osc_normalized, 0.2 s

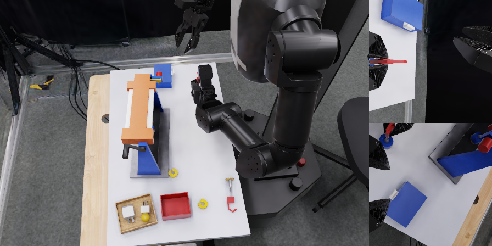R 223 -265 192, 41 29 -86, 57 -82 0, 44. L 170 -157 108, 4 -87 -49, -100 -5 0, 7. Camera 312 724 1192, -5 -53 -85, -99 10 0

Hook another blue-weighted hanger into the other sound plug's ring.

[0.000, 0.000, 0.000, 0.000, 0.000, 0.000, 0.03, 0.135, 0.198, 0.014, 0.091, 0.045, 0.256, 1.00]
